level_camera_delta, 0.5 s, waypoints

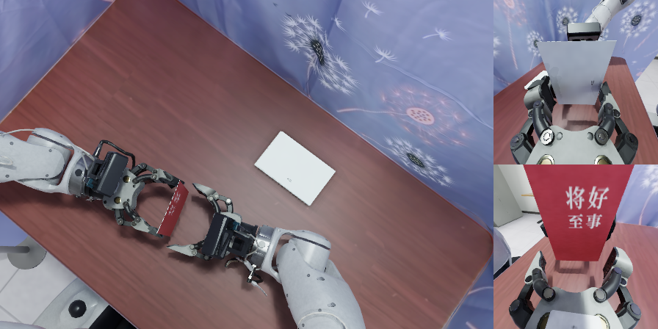R -115 842 71, -94 1 35, 35 0 94, 114. L -124 803 76, 94 0 -35, -35 0 -94, 84. Camera 956, 1 98 19, 100 -1 0

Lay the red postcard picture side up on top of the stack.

R498499501500500500501 L501500500500500500493
